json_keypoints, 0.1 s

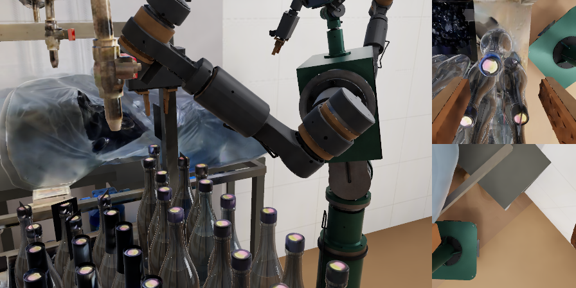R 327 -492 448, 37 3 -93, 2 -100 -2, 72. L 468 257 370, 3 -4 -100, -69 -72 0, 38. Base. Head 34 40. Camera -2 1135 606, 32 -89 -31, -94 -34 0
{"right": {"points": [282.1, -495.5, 559.8, 325.8, -446.4, 449.4, 327.6, -538.3, 447.5]}, "left": {"points": [463.7, 261.0, 489.8, 447.5, 235.6, 370.1, 487.7, 277.7, 369.9]}, "base": [0.0, 0.0, 0.000], "head": [0.599, 0.699]}

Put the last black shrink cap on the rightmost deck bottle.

{"right": {"points": [282.1, -495.5, 559.9, 325.8, -446.4, 449.4, 327.6, -538.3, 447.6]}, "left": {"points": [462.9, 263.8, 490.0, 448.7, 240.1, 370.3, 484.9, 278.4, 370.0]}, "base": [0.0, 0.0, 0.001], "head": [0.596, 0.699]}
